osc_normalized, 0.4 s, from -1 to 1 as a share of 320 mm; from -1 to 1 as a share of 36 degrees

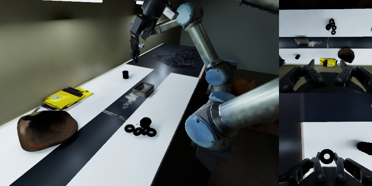R 745 -324 99, 0 0 -100, 1 100 0, 49. L 367 313 420, 47 -2 -88, 1 100 -2, 87. Camera 67 858 536, 41 -76 -50, -88 -47 0

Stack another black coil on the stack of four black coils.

[-0.020, 0.478, -0.004, 0.000, 0.000, 0.000, 0.32, 0.000, 0.000, 0.000, 0.000, 0.000, 0.000, -0.99]
